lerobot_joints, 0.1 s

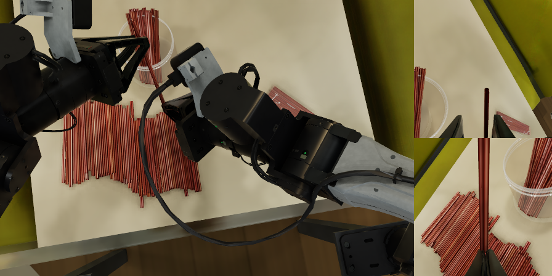R joints 50 87 49 1 -4 27, 264 27 132, 46 65 -60, 54 -74 -40, 3. L joints -27 81 51 1 24 -28, 341 59 199, 52 -73 -44, -44 -68 59, 23. Camera 121 -3 729, 15 -2 -99, -16 -99 0
{"right_j1.pos": 50.4, "right_j2.pos": 86.6, "right_j3.pos": 48.7, "right_j4.pos": 0.9, "right_j5.pos": -3.5, "right_j6.pos": 27.2, "right_grip.pos": 3, "left_j1.pos": -26.8, "left_j2.pos": 80.6, "left_j3.pos": 50.7, "left_j4.pos": 0.7, "left_j5.pos": 24.4, "left_j6.pos": -28.3, "left_grip.pos": 23}

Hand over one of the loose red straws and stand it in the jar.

{"right_j1.pos": 50.4, "right_j2.pos": 86.6, "right_j3.pos": 48.7, "right_j4.pos": 0.8, "right_j5.pos": -3.5, "right_j6.pos": 27.2, "right_grip.pos": 0, "left_j1.pos": -27.2, "left_j2.pos": 82.2, "left_j3.pos": 52.7, "left_j4.pos": 2.1, "left_j5.pos": 23.8, "left_j6.pos": -28.0, "left_grip.pos": 18}
